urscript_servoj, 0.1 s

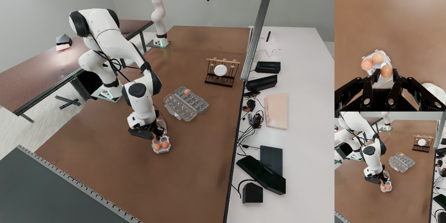R joints -7 32 -23 -106 14 135 47, 568 -295 74, 0 -1 -100, -99 -12 0, 40. Camera 867 -589 752, -35 56 -76, 90 42 -11
servoj([-0.1182, 0.5544, -0.3977, -1.8567, 0.2366, 2.3482, 0.8285])
rq_move(109)

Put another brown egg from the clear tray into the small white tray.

servoj([-0.1276, 0.5757, -0.3867, -1.8458, 0.2552, 2.3577, 0.8186])
rq_move(254)
